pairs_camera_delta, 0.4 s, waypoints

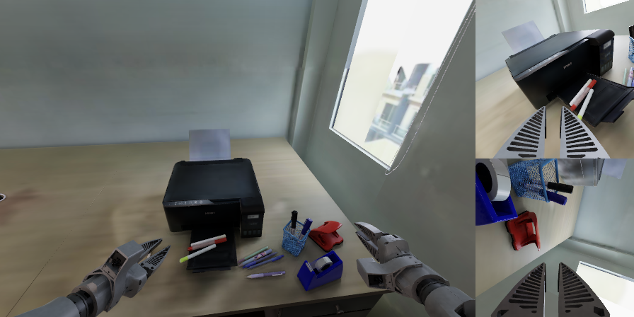R 395 229 617, 6 -14 99, -21 -97 -13, 24. L -234 273 595, 25 -1 97, 84 50 -21, 27. Base. Camera 675, 0 -86 -51

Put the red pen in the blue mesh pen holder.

R: position x=+0 y=+0 z=+0 grip=+1 | L: position x=-66 y=+53 z=-23 rotation rx=-23.1 ry=-11.7 rz=-16.1 grip=-1 | base forward=+0 left=+0 turn_left=+0.0
